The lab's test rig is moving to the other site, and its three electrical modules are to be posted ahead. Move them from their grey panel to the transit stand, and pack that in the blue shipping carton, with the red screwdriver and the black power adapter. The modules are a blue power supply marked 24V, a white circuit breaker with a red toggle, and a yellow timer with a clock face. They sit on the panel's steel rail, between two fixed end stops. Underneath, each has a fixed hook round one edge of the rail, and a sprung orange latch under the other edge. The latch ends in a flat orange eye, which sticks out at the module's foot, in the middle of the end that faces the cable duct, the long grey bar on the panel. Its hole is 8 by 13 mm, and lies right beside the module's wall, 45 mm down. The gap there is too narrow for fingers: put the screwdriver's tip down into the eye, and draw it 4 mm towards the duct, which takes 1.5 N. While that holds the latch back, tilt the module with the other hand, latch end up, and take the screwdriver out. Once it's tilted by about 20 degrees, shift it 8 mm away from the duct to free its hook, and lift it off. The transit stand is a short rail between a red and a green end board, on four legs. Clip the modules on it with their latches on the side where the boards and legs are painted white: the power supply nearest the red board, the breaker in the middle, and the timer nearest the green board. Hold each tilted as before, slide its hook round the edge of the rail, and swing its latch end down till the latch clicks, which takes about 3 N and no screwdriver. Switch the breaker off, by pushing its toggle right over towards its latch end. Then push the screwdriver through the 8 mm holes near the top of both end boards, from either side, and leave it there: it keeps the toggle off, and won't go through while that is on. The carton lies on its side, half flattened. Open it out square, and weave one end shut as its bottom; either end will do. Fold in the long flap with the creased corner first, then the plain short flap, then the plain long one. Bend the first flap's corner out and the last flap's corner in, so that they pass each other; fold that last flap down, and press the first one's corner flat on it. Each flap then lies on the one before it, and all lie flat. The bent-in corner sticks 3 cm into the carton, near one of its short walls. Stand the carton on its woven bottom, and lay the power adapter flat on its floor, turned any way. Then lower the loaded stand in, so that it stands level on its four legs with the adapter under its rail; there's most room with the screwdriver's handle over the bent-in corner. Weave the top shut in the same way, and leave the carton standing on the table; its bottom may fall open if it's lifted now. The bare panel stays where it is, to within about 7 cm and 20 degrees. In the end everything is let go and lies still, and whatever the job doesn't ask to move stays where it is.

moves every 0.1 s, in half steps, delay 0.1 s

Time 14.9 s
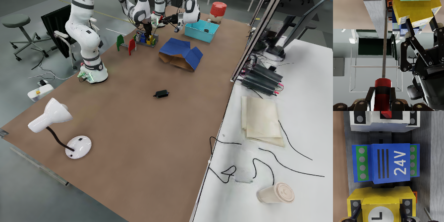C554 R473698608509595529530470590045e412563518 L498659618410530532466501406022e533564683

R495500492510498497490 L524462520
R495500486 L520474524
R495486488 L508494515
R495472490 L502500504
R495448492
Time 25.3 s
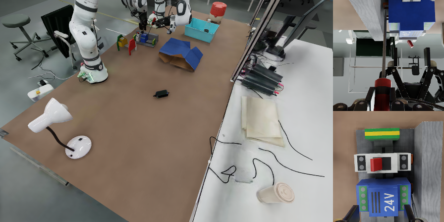C554 R460689615500600500532500595059e417566518 L481668622410530532466501406022e529562681

R494496505
R494496503
R504502496
R504502496
R496500502
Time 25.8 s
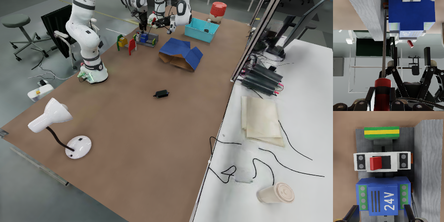C554 R459689616500600500531500595059e412565521 L481668622410530532466501406022e529562681

hold
R504500498
hold
hold
hold
hold
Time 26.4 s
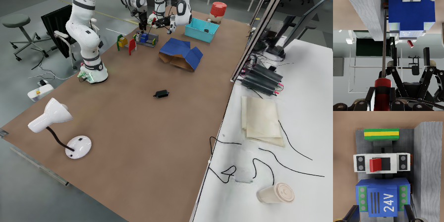C554 R459689616500600500531500595059e412566522 L481668622410530532466501406022e529563681

hold
R500514500 L498506500
R500530500 L494514501
R500540500 L492520499
R500536500 L492522499
R500528500 L494520499
R500526502 L494518501
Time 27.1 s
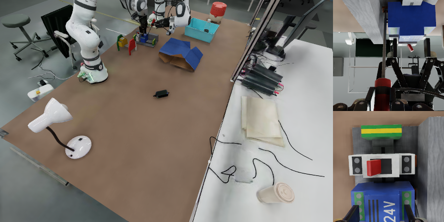C554 R459697616500600500531500595059e414568524 L479672622410530532467501406022e530564680

R500516502500500500460 L497512506
R500504502500500500460 L501506510
R500496502500500500460 L505502512
R498500498500500500460 L507500511
R498500500500500500460 L505500510
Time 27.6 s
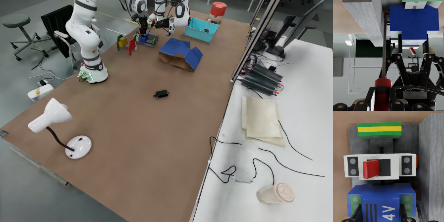C554 R459699616500600500531500595045e415569525 L479673623410530532467500406022e530564680

R498500500500500500460 L503502506
hold
hold
R498500496508500497490 L500496502
R497498494514500495490 L500490502
R497498492520500494490 L500484502
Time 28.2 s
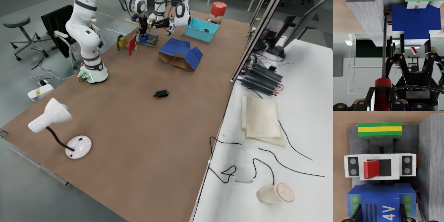C554 R459699616501600502531497595045e414568524 L479673624410530532467500406022e530563680

R497498492520500496490 L502482500
R497498490522500496490 L506472497
R497498490522500494490 L509462493
R497498490522500494490 L513450491
R497498492520500494490 L515448490
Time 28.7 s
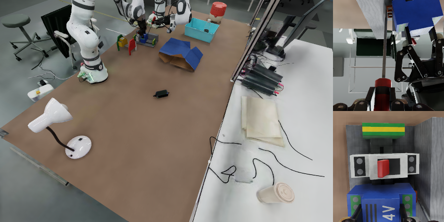C554 R459698614507597522530477593045e412563518 L481665623410530532466501406022e527560683

R497498492520500494490 L522446498
R497498492518500494490 L527446507
R497498490510500497490 L526460518
R495500486 L518476522
R495488486 L508494515
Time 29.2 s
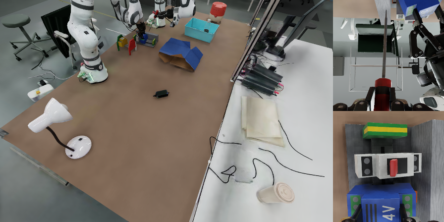C554 R458699611510594532529466590045e411561514 L487653626410530532467501406022e523556688

R497474490 L503498506
R499454492
R497444492
R497422490
R497404490
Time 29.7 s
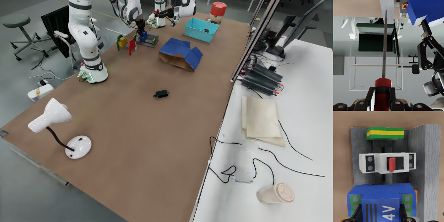C554 R457687609511594532529466589045e405556508 L487653627410530532467501406022e522556689

R492406483
R484418477500502502490
R472446462502504502490
R463458453502506500490
R450480437500508500490
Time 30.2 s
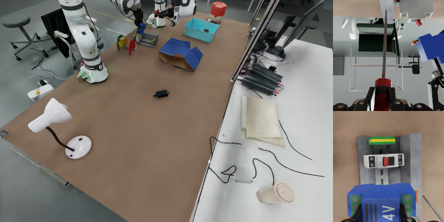C554 R453669604511594532531466589045e391549498 L487653627410530532467501406022e522556689

R441490431500508500490
R437500426500508500490
R439500426502510498490
R439500426502510498490
R439500426502510498490
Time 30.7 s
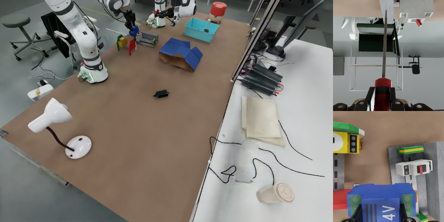C554 R436668583514594531539466586045e369547482 L487653627410530532467501406022e522556689

R441500429500510500490
R445500433500508500490
R464498457
R477498472502504500490
R493498491
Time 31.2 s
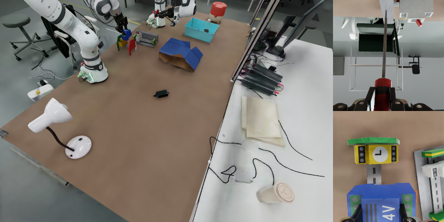C554 R425669569516594530543466583045e354551467 L487653627410530532467501406022e522556689

hold
hold
hold
R502514502
R502532502502498500490
R504552502
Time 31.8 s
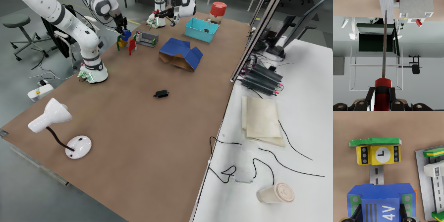C554 R424672569516594530544466583045e356550469 L487653627410530532467501406022e522556689

R506558499
R508560499
R510560499
R510552499
R508544499
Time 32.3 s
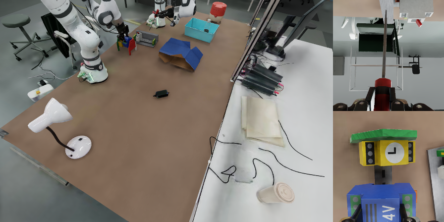C554 R426687568515594530544466583045e370547481 L487653627410530532467501406022e522556689

R502530502
R502524502
R502514504
R502510504
R505504508
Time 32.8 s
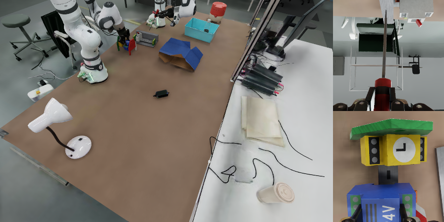C554 R426693568515594531544466583045e379547489 L487653627410530532467501406022e522556689

R507500511
R510498515
R507498513
R505500512494500505490
R505500510487500507490
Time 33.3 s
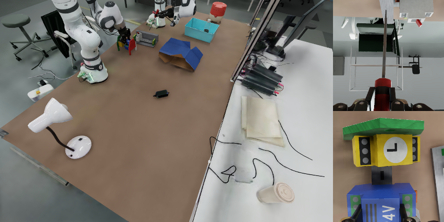C554 R428693571515594530544467584045e380547492 L487653627410530532467501406022e522556689

R505502512481500510490
R505502512479500510490
R505502512479500510490
R505504510481500510490
R505504510483500510490
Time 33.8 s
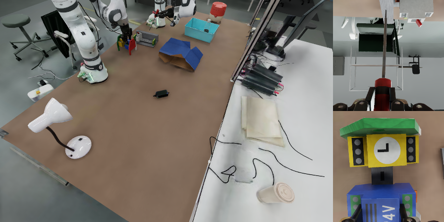C554 R429693573506599514546485588045e381547494 L487653627410530532467501406022e522556689

R505504510483500510490
R505506510483500508490
R505506508485500508490
R503504506492500503490
R502504504
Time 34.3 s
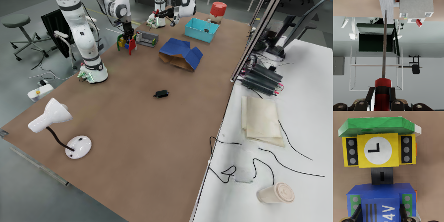C554 R430693575499600499546501589045e388548497 L487653627410530532467501406022e522556689

R500504500
R500504500
R500504500
R500504500
R500504500
R500504500
R500504500502500500514
R500502500502500500513
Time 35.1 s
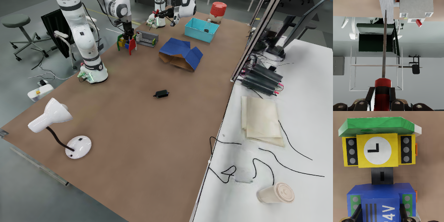C554 R430693575499600499546501589045e389549498 L487653627410530532467501406022e522556689

R500502500502500500513
R500502498500498500507
R500500498
hold
L490502499
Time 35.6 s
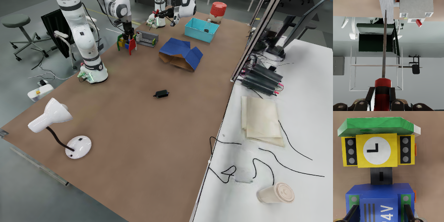C554 R430693575499600500546500589058e388548497 L487653627410530532467501406022e522556689

R500500498 L480504498
R500488498 L451510495
R500474498 L431514493
R498444498 L429524497
R496426498 L441528498
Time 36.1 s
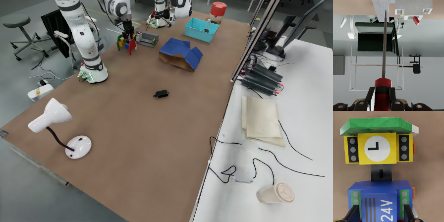C554 R431688575500600500546500589058e385548496 L475656626411530533466501406022e520556687

R502424516 L466534501
R509438531500496502500 L478536502
R523468568500492502500 L486536503
R533486591498490502500 L486532503
R539500613498490500500 L486528501
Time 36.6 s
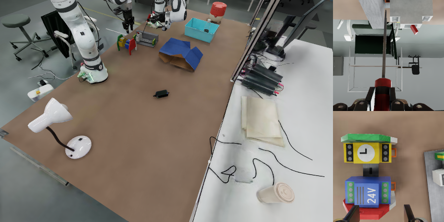C554 R433674585499600501542499591058e382548494 L469664626410530532467501406022e521557685

R543498614498490500500 L488526501
R541494613498490498500 L494516501
R537496611498490500500 L500506502
R533518589500492500500
R524538566500494500500
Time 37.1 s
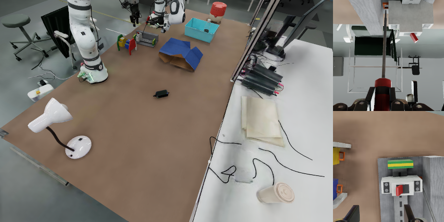C554 R444674616499600501532500595058e407558510 L467669626410530532466501406022e523559682

R511562533
R504572516
R502560502
R502540502
R502512502
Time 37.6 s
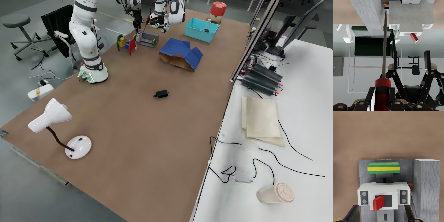C554 R446688620499600501531500595058e416565518 L467668626410530532466501406022e522559683

R500506500
hold
hold
hold
hold
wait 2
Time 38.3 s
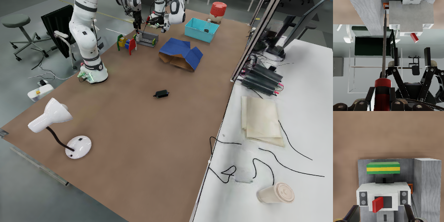C554 R446689620499600501531500595058e416566519 L467668626410530532466501406022e522559682

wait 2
R500514502 L496508500500500502490
R498530502498500498500 L492514499
R498538502 L490520499
R500534502 L492520497
R504526502 L494518499
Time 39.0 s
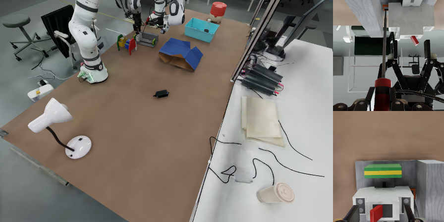C554 R445695620500600500531500595058e417568521 L466671627410529532466500406022e524560681

R502526500 L494518501
R498516502500500500460 L497512506
R500504502500500500460 L501506510
R502496500500500500460 L505502510
R500500498500500500460 L505502512
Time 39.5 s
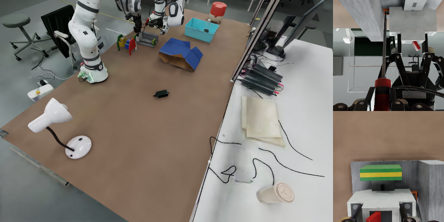C554 R445699621500600500531500595045e419570522 L465673628410529532467500406022e524561680

R500500498500500500460 L503500510
R500500498500500500460 L503500506
hold
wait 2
R500498496506500497490 L500496502
R499498494514500497490 L500490502
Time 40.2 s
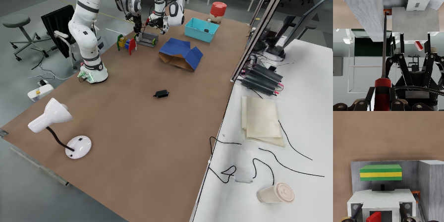C554 R445699621500600501531499595045e418569522 L466673629410529532467500406022e524560681

R497498492520500494490 L500484500
R497498492520500494490 L500482500
R497498492519500492490 L504472496
R497498492520500494490 L507462493
R497498492522500494490 L513452491
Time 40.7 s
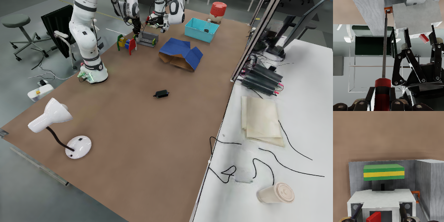C554 R445699619506598518530481593045e415564517 L467667628410529532466500406022e521557684

R497498492520500494490 L517448490
R497498492520500494490 L522446496
R497498494518500494490 L527446505
R497498490510500495490 L524462518
R497500488 L518476524
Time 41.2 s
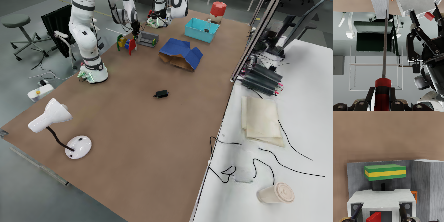C554 R444699616510594533529465589045e413561514 L473654629410530532466501406022e516553689

R497484490 L508494517
R499470494 L500500504
R499446492 L498502496
R497434492 L498502496
R497412492 L500502496
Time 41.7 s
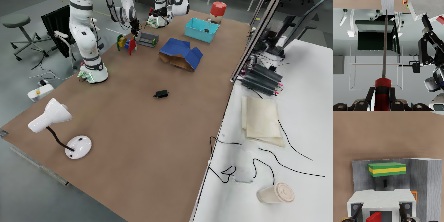C554 R443692614511594533529465589045e408558509 L474653632410529532466501406022e513552692

R495402490 L500502496
R486408481
R479424470498502502490
R465452451500506502490
R460466440500506502490
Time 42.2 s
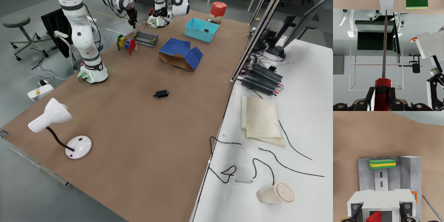C554 R440669607512594532532466589045e386549497 L474653631410529532466500406022e514552692

R447488425500506500490
R442496419502508500490
R442502415502510500490
R442500415502508500490
R444500421500508500490
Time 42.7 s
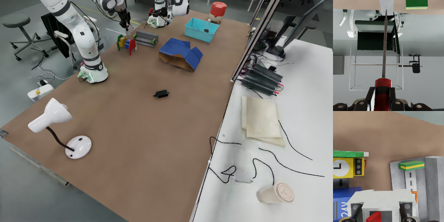C554 R426669586515594531538466586045e359549483 L474653631410529532466500406022e514552692

R447500425500508502490
R463500449
R475496470502502500490
R491498493
R494498499
